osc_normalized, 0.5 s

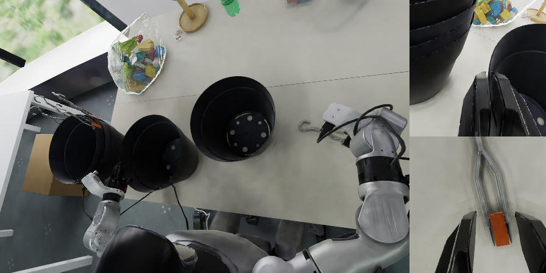R 324 -260 30, 11 22 -97, 85 -52 -2, 34. L 185 368 173, 86 34 -37, 43 -88 20, 3. Camera 155 -204 718, 20 46 -87, 13 -89 -44

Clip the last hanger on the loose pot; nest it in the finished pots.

[-0.001, 0.010, -0.088, -0.008, 0.004, 0.003, 0.18, 0.000, 0.000, 0.000, 0.000, 0.000, 0.000, 1.00]
